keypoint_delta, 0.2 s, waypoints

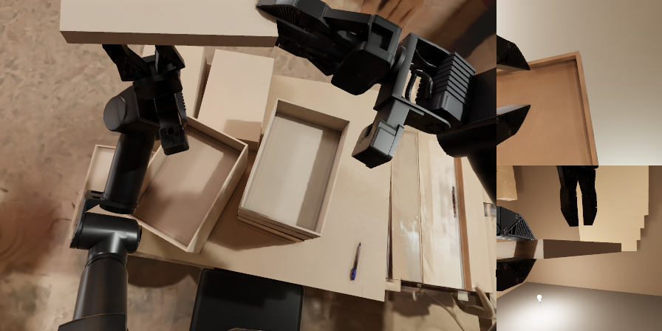R 24 299 290, -91 -18 39, 17 -98 -5, 21. L -163 328 305, 0 -100 0, 96 0 27, 43. Camera 1096, 0 96 29, 100 0 0

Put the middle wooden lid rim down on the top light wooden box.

R608544475522473531515514531 L500500501504500501495500498
